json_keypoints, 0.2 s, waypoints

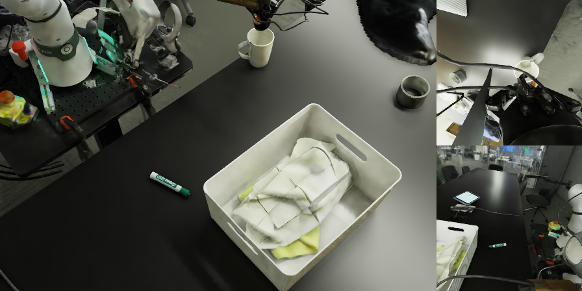R 281 519 171, 20 23 -95, -93 -25 -26, 8. Camera 1005 -240 1101, -43 34 -84, 63 78 0
{"arm": {"points": [257.0, 491.8, 285.9, 293.9, 522.5, 175.0, 268.0, 515.5, 168.0]}}

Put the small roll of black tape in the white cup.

{"arm": {"points": [257.3, 490.6, 284.6, 290.6, 520.0, 172.7, 271.6, 514.8, 167.5]}}
